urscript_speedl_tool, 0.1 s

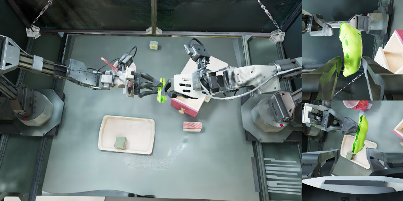R 53 660 298, -59 78 23, 81 56 16, 47. L 17 721 346, 100 5 -6, -5 100 -2, 31. Camera 955, -1 92 38, 100 1 0

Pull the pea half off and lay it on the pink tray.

speedl(in_tool([0.019, 0.014, 0.011, 0.70, -0.17, 0.20]), a=5) # right
rq_move(38) # right
speedl(in_tool([-0.007, 0.006, -0.026, 0.00, 0.00, 0.00]), a=5) # left
rq_move(255) # left
